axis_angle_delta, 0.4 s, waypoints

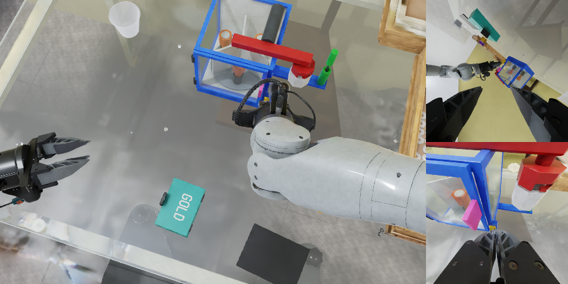R 488 -48 80, 68 12 -72, 17 -99 -1, 0. L 278 259 124, 55 -83 -2, 68 46 -58, 54. Camera 123 -42 834, 32 10 -94, 30 -95 0

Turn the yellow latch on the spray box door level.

right position: 0.0 2.4 -0.7; rotation: -0.48 0.58 0.66 1.0
left position: 0.0 0.0 0.0; rotation: -0.87 0.26 0.42 0.5; gripper: 5.6
